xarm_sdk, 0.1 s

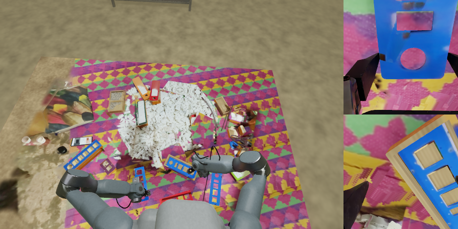R 400 -130 75, 12 0 -99, -61 79 -8, 101. L 178 237 68, -1 -2 -100, 28 -96 1, 79. Camera 75 45 1513, 47 2 -88, 6 -100 1
right.set_servo_cartesian([399.6, -130.2, 74.6, -175.6, 5.3, -141.6])
right.set_gripper_position(849)
left.set_servo_cartesian([177.5, 237.4, 68.1, 179.2, 1.1, 16.3])
left.set_gripper_position(661)

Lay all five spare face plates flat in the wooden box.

right.set_servo_cartesian([394.4, -166.7, 74.6, -175.8, 5.0, -147.0])
right.set_gripper_position(850)
left.set_servo_cartesian([182.4, 232.7, 76.0, 178.7, 1.6, 10.5])
left.set_gripper_position(552)
